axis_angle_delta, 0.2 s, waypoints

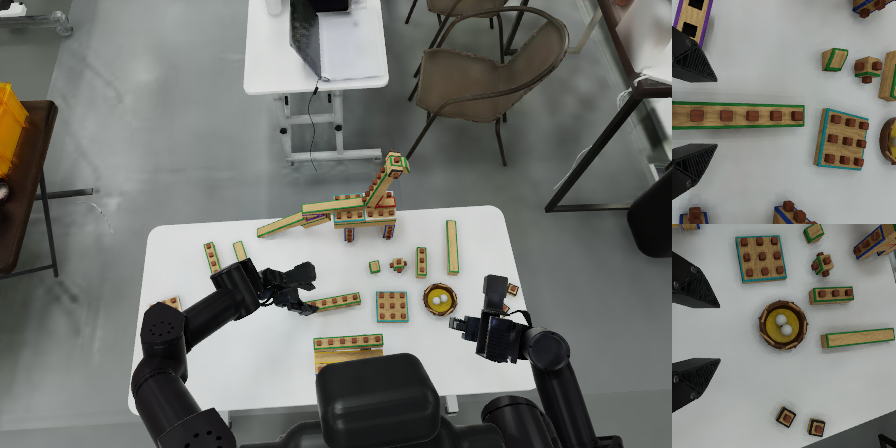R 311 -299 231, 34 -1 -94, -23 -97 -8, 47. L 457 93 84, 6 -51 -86, -99 -12 1, 57. Camera 7 38 1464, 45 -2 -89, -7 -100 -1

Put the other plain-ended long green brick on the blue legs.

right position: 0.0 0.0 0.0; rotation: -0.24 -0.91 0.35 0.1; gripper: 4.7
left position: -0.2 0.1 -1.0; rotation: 1.00 0.04 -0.06 0.5; gripper: 5.7
